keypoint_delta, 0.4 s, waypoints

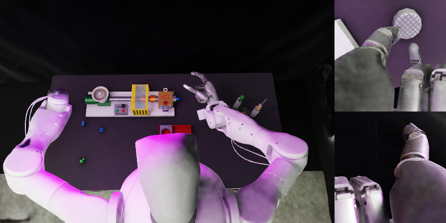R 95 1082 542, -92 3 40, -36 -50 -79, 94, tips -64 -40 200, -64 -153 199, -28 -77 98, -6 -78 91, 12 -85 82. L -498 1198 475, -23 97 -11, -46 -1 89, 21, tips -45 81 195, -45 110 194, -26 79 99, -6 81 93, 13 87 83. Camera 1262, 0 94 35, 100 0 0

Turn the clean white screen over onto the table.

L498506497498499526497500490t497493502i497508503
